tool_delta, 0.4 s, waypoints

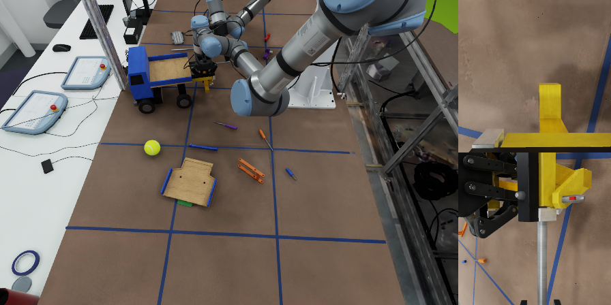R -9 865 1211, 24 70 -68, -14 71 69, 30. L -126 921 1110, 0 100 2, -98 0 -20, 20. Camera 998, 0 82 57, 100 0 0

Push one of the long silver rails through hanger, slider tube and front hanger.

R396491469491516502500 L500500500500500500480
